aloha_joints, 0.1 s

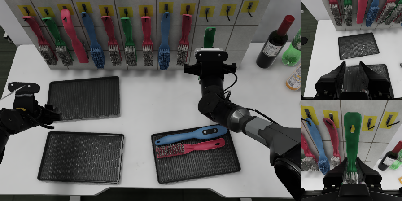R joints 35 109 -61 58 -41 -45, 485 -135 221, 97 -2 -23, -1 -100 3, 23. L joints 13 73 -40 -21 29 31, 310 336 169, 56 -4 -83, -7 -100 1, 38. Camera -6 -2 853, 46 4 -89, 3 -100 -3
[0.225, 1.268, -0.696, -0.364, 0.500, 0.549, 0.38, 0.606, 1.900, -1.067, 1.013, -0.716, -0.779, 0.23]

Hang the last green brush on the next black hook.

[0.225, 1.268, -0.696, -0.364, 0.500, 0.549, 0.38, 0.591, 1.905, -1.107, 0.991, -0.697, -0.767, 0.00]
